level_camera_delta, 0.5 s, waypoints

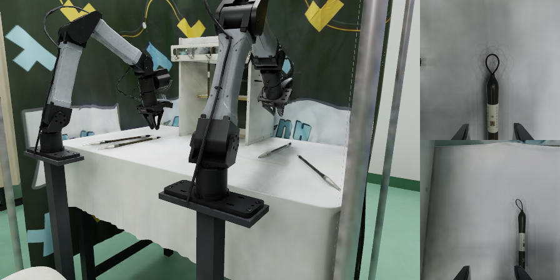R 240 109 1021, 31 75 59, 85 7 -53, 24. L -221 182 1149, 12 98 16, 82 -1 -57, 25. Camera 237, 0 20 98, 100 -1 0

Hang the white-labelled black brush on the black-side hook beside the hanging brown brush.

R530537510473504511500 L500500500500500500499
